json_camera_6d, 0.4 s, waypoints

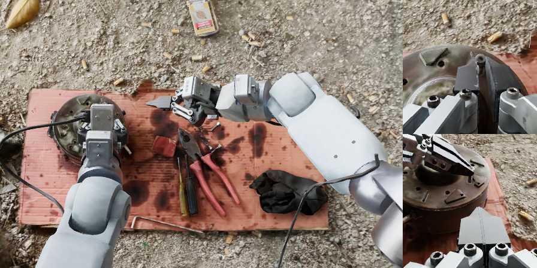R -102 -60 1149, -92 0 39, 11 -96 25, 0. L -194 -54 1163, -10 -58 81, 99 1 13, 8. Camera 1192, 0 -25 -97
{"right": {"position": [-0.102, -0.060, 1.149], "rotation": [-0.376, -0.274, -0.885, 0.107, -0.962, 0.253], "gripper": 0.000}, "left": {"position": [-0.194, -0.054, 1.163], "rotation": [0.081, -0.815, -0.574, 0.991, 0.005, 0.132], "gripper": 0.008}}

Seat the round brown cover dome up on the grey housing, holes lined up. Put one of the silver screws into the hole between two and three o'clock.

{"right": {"position": [-0.102, -0.060, 1.149], "rotation": [-0.376, -0.274, -0.885, 0.107, -0.962, 0.252], "gripper": 0.001}, "left": {"position": [-0.195, -0.053, 1.165], "rotation": [0.083, -0.816, -0.573, 0.991, 0.007, 0.134], "gripper": 0.000}}
